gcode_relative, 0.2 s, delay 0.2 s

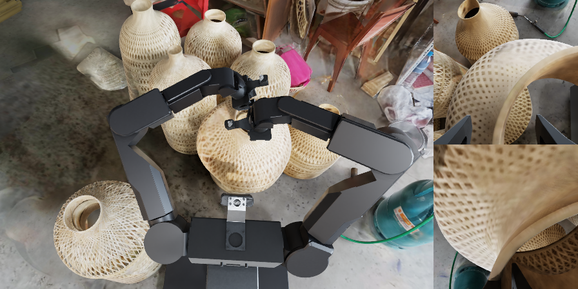R 338 -51 942, 23 2 -97, 97 11 23, 7. L 455 -43 968, 22 -62 -75, -98 -12 -18, 49. Camera -149 46 1683, 51 3 -86, 7 -100 0

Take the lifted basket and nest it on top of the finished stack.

T1 G91 G1 X0.0 Y0.0 Z0.0 A0.0 B0.0 C0.0 S0.0
T2 G91 G1 X1.2 Y-2.9 Z-4.2 A0.0 B0.0 C0.0 S50.4
